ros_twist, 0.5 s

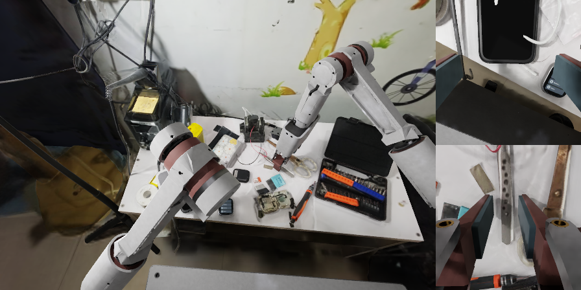R 499 -34 25, 2 3 -100, 76 -65 0, 23. L 368 193 73, 15 8 -98, 45 -89 0, 77. Camera 191 102 583, 54 7 -84, 7 -100 -4

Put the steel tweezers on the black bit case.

right_twist: {linear: {x: 0.003, y: 0.001, z: -0.015}, angular: {x: 0.00, y: 0.00, z: 0.00}}
right_gripper: {position: 0.024}
left_twist: {linear: {x: 0.000, y: 0.000, z: 0.000}, angular: {x: 0.00, y: 0.00, z: 0.00}}
left_gripper: {position: 0.078}
